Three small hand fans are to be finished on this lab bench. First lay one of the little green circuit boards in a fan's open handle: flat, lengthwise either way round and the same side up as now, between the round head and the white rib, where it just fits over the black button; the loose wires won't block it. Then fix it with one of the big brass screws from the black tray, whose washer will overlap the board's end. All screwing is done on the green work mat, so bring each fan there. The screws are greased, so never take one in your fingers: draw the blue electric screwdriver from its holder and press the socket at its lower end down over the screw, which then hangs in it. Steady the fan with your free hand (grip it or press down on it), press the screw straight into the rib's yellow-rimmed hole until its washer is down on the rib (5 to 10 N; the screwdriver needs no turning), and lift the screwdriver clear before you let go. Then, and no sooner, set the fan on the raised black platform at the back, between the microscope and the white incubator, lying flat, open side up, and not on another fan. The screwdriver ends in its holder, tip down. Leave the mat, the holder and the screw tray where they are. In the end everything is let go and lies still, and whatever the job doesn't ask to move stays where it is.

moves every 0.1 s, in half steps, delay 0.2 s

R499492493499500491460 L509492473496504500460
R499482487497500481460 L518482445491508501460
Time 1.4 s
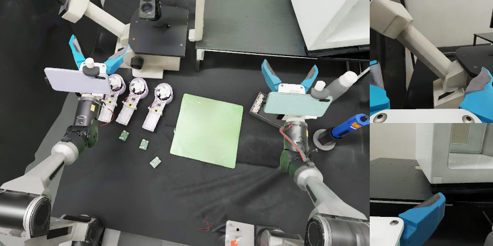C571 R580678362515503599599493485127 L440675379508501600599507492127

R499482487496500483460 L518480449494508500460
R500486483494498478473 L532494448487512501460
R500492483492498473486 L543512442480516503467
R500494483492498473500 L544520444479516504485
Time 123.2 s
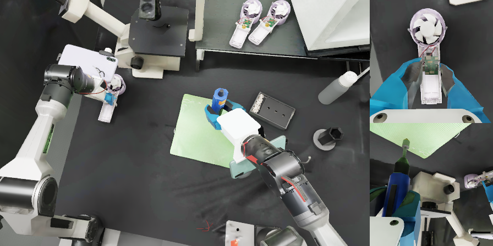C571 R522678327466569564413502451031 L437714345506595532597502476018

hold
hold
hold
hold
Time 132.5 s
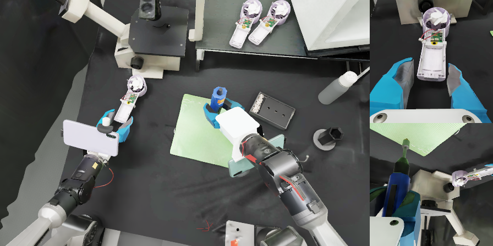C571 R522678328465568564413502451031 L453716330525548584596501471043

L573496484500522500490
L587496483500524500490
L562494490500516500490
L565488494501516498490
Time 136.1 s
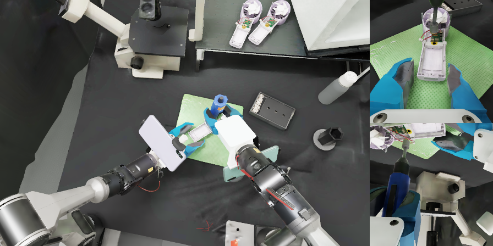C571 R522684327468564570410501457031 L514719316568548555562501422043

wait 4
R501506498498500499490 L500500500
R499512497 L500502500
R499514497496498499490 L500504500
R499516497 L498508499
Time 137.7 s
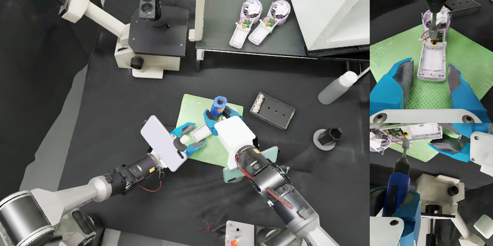C571 R522686326468565569410501457031 L515720316569547555562501422043

R500504500 L496504499
hold
hold
hold
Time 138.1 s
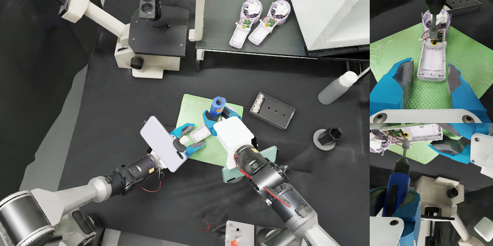C571 R522687326468566568410501456031 L515721316569548555562501422043

hold
hold
hold
hold
hold
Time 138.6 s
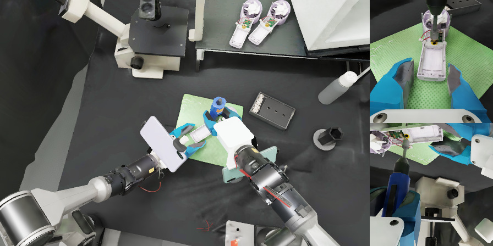C571 R522687326468566568410502457031 L515721316569548555562501422043

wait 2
R505506498
R508510497
R506510496
R501514498
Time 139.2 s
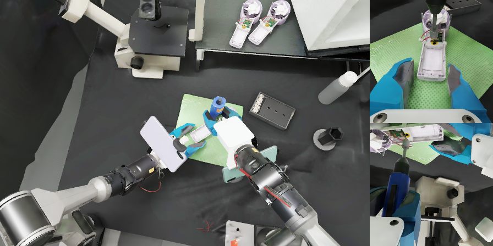C571 R523687326469566568410502456031 L515721316569548555562501422043

R497514503
R497510503
R497508503
R499506502
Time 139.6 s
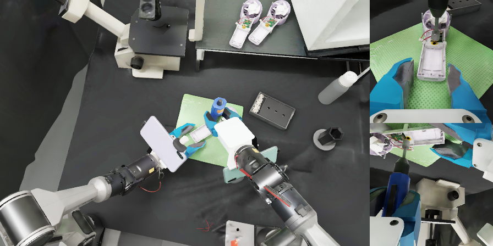C571 R523689326469567567410502456031 L515721316569548555562501422043

R500506500
R500504500
R500504500
hold
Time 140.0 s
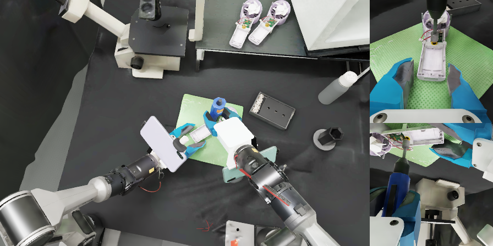C571 R523689326469567568410502457031 L515721316569548555562501422043

hold
hold
hold
hold
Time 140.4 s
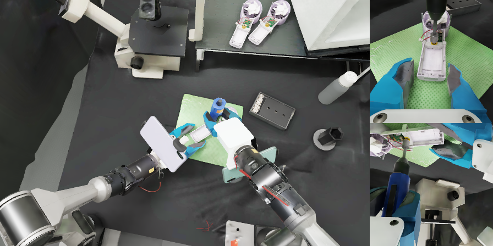C571 R523690326468566568410502457031 L515721316569548555562501422043

R500510500498500499490
R500518500496500499490
R503526499495500496490
R503530499493500495490
R503524497493500495490
R503524497493500495490
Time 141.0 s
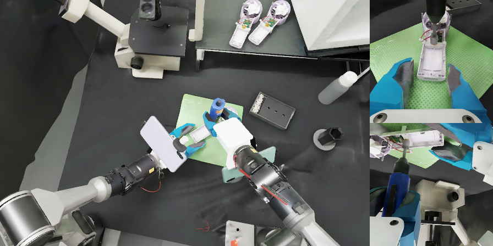C571 R522691327468567568410502456031 L515721316569548555562501422043

R504524495493500495490
R504524495493500495490
R504524495493500495490
R504524495493500495490
R504522495493500495490
R503506499496500499490
R500492500500500500490
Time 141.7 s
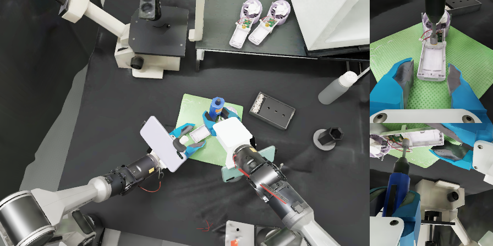C571 R522691327468567567410502456031 L514721316569548555562501422043

R502492501
R503496499
R503496499
R503496499
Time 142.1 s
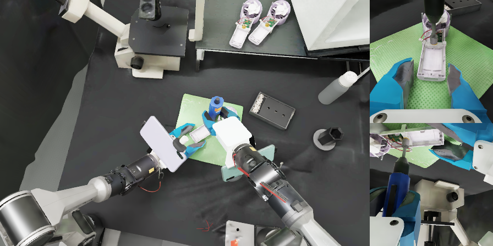C571 R522691327468567567410502456031 L514721316569548555562501422043

R503496499
R503496499
R503496499
R503496499
R503496499
R501496498
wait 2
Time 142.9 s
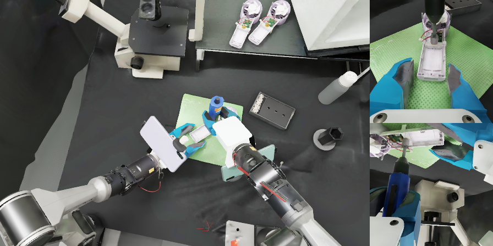C571 R522691327469567567410502456031 L514721316569548555562501422043

hold
R500492500504500501490
R497486501
R498480499505500504490
R498474499507498503490
R498464499509498504490
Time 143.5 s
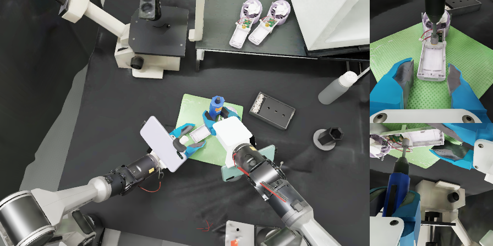C571 R522691327469568567410501457031 L515721316569548555562501422043

R496456499512498507490
R494460500512498507490 L496500505
R493468501511498504490 L496500505
R492480503507498503490 L499500504
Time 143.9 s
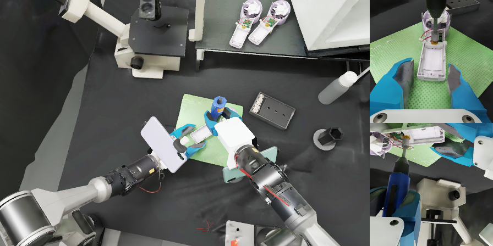C571 R523688326469566568410501457031 L515721315569548554562501421043

R492482503507496503490
R491480505507496503490
R491480505507496503490
R491480505507498505490
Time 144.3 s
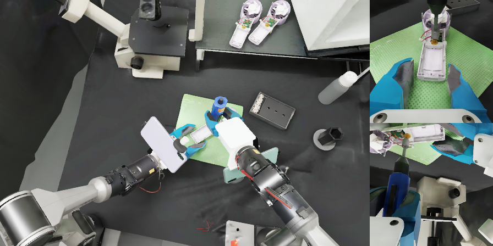C571 R523688326469566568410502457031 L515721315569548554562501421043

R491482505507498505490
R494488504
R497494503
hold
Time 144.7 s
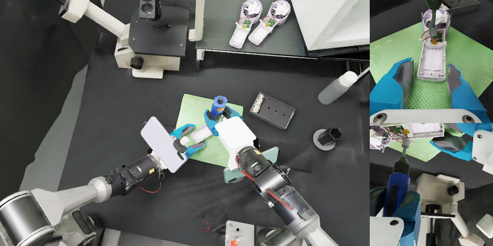C571 R522685326467563570410501456031 L515721315569548554562501421043

hold
hold
R511474494502502501490
R524446488506502502490
R535426484507504503490
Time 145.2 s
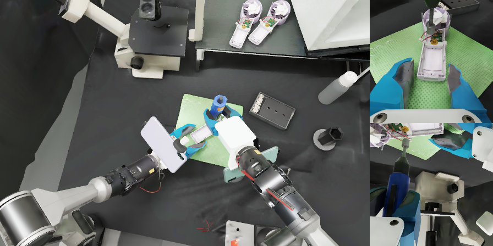C571 R522684326466562570410501456031 L515721315569548554562501421043

R526442489506504500490
R541468480499506497490
R559490470493510495490
R578498462490512494490
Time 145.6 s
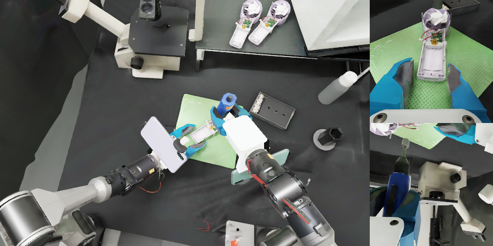C571 R527675324467559574409501458031 L515721315569548554562501421043

R560502468491510494490
R561504477491512496490 L501492503501500498490
R569504485493518497490 L501484503
R582504488493522497490 L503478503503500497490
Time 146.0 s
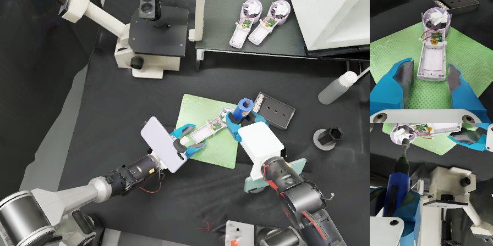C571 R539675320473562573407502464031 L515721315569548554562501421043

R559502492494516498490 L503480503
R561500494494518498490 L504458506504500495490
R569496495496520500490 L507436509507500492490
R583494497496526500490 L511418511508500490490
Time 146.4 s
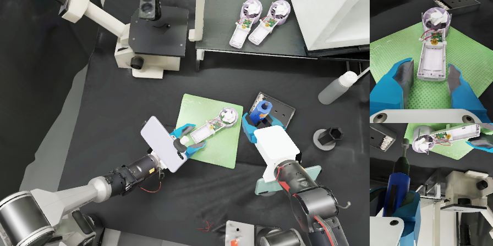C571 R550675319482565574403502475031 L515720315569548554562501421043

R588490496497526501490 L513412512509502489490
R583490497497528501490 L511414509508502490490
R583490497498528499490 L510416508510502491490
R583490497497528501490 L503410508507500494490
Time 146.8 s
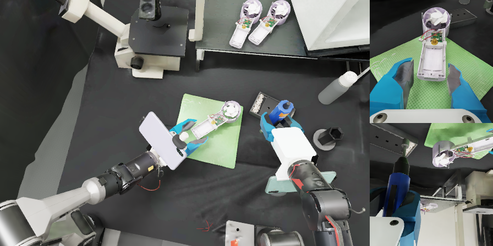C571 R566675318494566575400502491031 L516709317570544556562500422043

R591492498497528501490 L497404512505498498490
R589494499496528500490 L495402513
R581496502496526500490 L488404519502494501490
R581496502495526502490 L482408523500492500490
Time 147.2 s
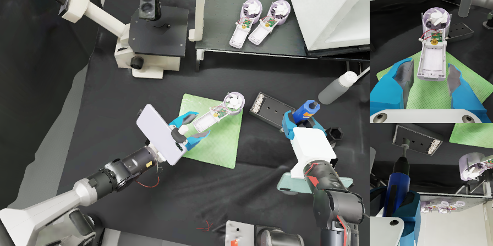C571 R581672318508564576400502508031 L516697319570542557563501422043

R585500502495526502490 L479412526500490500490
R587498503495526502490 L478410528500488500490
R587500505497526503490 L478410532502488501490
R583494508499526502490 L478408534502488501490
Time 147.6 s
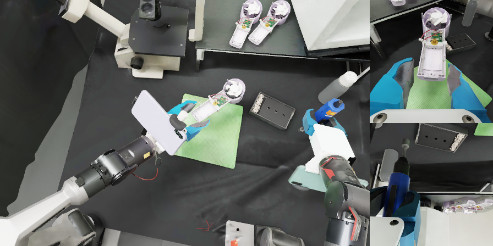C571 R596672318519566572403502523031 L514684323567544560567499426043

R579494506499526502490 L483418547502484501490
R578494505501524503490 L492430562499482502490
R568496504500520500490 L496452559497482501490
R558500502501516498490 L506480565496482505490
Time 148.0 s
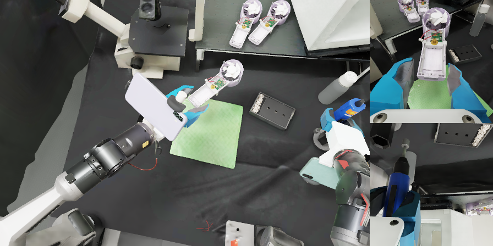C571 R609673318528568568407501537031 L512671331561544565573499432042

R551502503500514500490 L514496572496480505490
R549502500500514500490 L519502577496480505490
R547502502501514498490 L523498576499480502490
R547498502503514499490 L530490575502480501490
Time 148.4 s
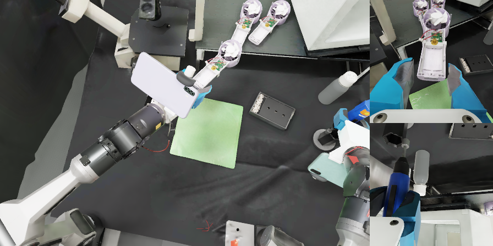C571 R617674317533568566410501544031 L514671343552549570581498441042

R549498502503512499490 L534484576503478499490
R538498502501508498490 L526482554504484500490
R521496506 L523482555505482498490
R508494507 L525482562505480498490
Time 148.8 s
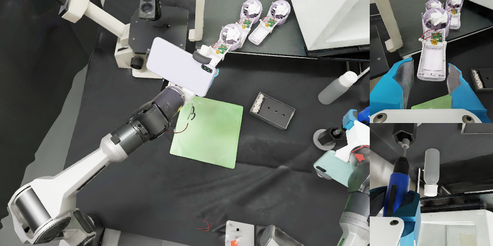C571 R624675317538567564414501550031 L520672356543550575587498451042

R506494507 L528482574507476499490
R506494507 L521482556506482500490
R506494507 L508484559506482500490
R504496506 L500482569507478499490
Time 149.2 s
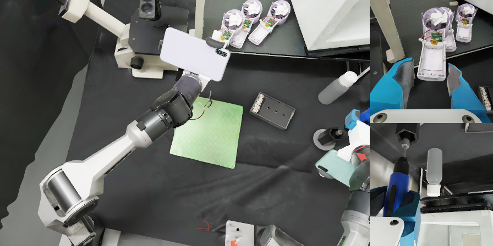C571 R624674317538567564414501551031 L525673367535548580592498461042

R503498503 L496478563507480499490
L492486562504484500490
L491492561504488501490
L489508548500494504490
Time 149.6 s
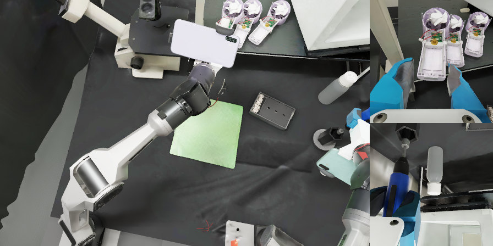C571 R625674318539567564414502551031 L527673377527547584595497470042

L491524529498498506490
L492528514497500507490
L495514507
L500506500
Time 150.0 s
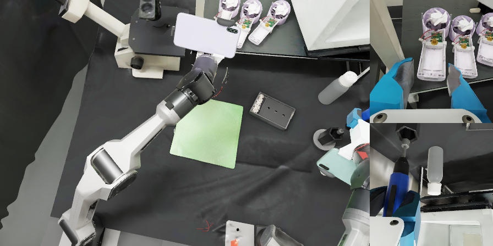C571 R625674318539567564414501551031 L526678384524549584596499473042

L498500499
L498500499
L498496499
L498500499504502501490
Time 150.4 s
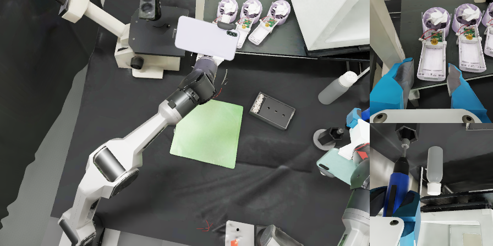C571 R625674318539567564414501551031 L526682384523550583596500473042

L498500499
L501500503
L503502503505500498490
L503500503
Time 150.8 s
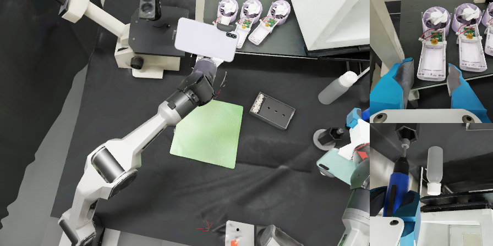C571 R625674318539567564414501551031 L526683384524549584596500473042

hold
L500496500
L498494499
L498494499
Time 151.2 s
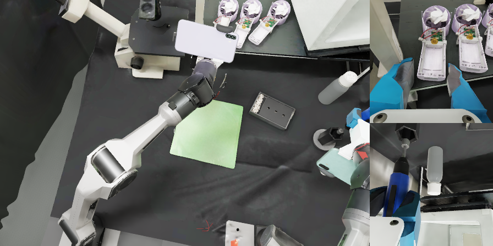C571 R625674318539567564414501551031 L527684385524548584596499473042

L498494499
L499494497
L499494497
L499494497
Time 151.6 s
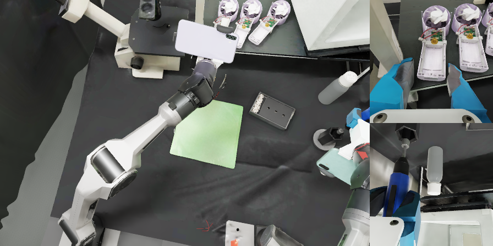C571 R625674318539567564414501551031 L527684385524548585596500473042

L499494497
L500494500
L500496500
L500496500
L500496500500500500514
L500496500500500500509
L500496500500500500506
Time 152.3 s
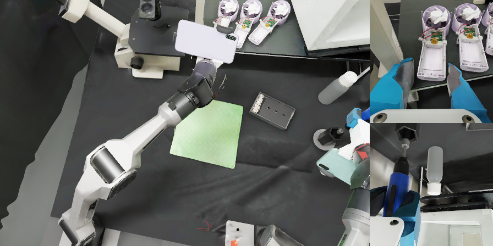C571 R625674318539567564414501551031 L527684385524548585596500473043

hold
hold
hold
R496520494 L495494470
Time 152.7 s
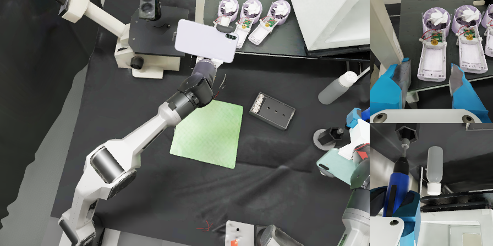C571 R625674318539567564414501551031 L527683385524547585596500473051

R494542489 L487486441497502501500
R490562483 L484480422497504503500
R490564483 L476478419500502500500
R494554489 L472484426
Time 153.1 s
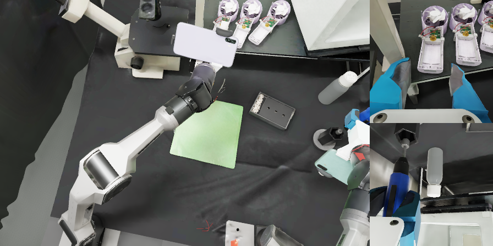C571 R624679317539567564414501551031 L525680377525548584596500471051

R498540495 L471490439503496499500
R498532495 L477494454
R500534496 L484500474
R501538498 L491506490
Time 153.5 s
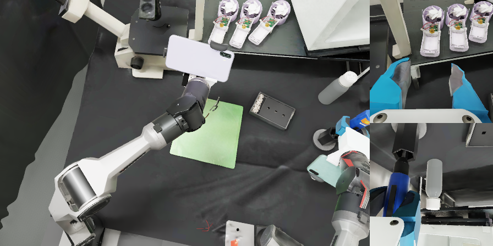C571 R624686316539566564414502551031 L522676366526547584596500471051

R501538498 L492510499
R503538499 L494512500
R501536498 L496510500
R501534498 L496508500
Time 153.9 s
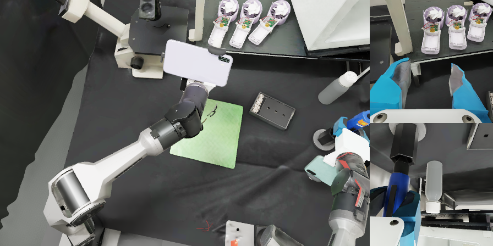C571 R624689317539565565414502551031 L521676364525547585596500472051

R501532498 L496506500
R503530499 L497506501
R501528498
R501520498
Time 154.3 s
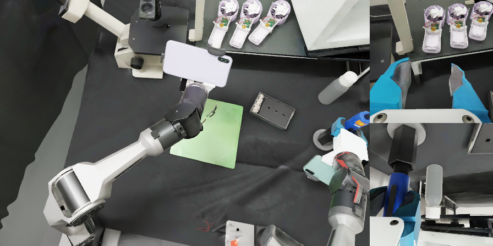C571 R625693318539566564414502551031 L520677364525547585596500472051

R500514496
R500510496
R500510496
R500510496
